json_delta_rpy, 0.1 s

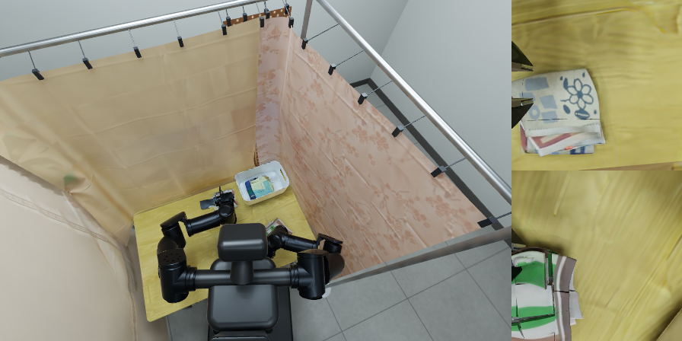R 244 -121 32, 40 -13 -90, 64 -67 38, 10. L 438 122 107, 19 6 -98, 96 19 20, 28. Camera -88 -40 1470, 49 -1 -87, -2 -100 0

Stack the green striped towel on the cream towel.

{"right": {"position": {"x": 1.1, "y": 5.7, "z": -0.4}, "rotation": {"roll": 2.0, "pitch": 1.6, "yaw": -3.5}, "grip": 0.00}}
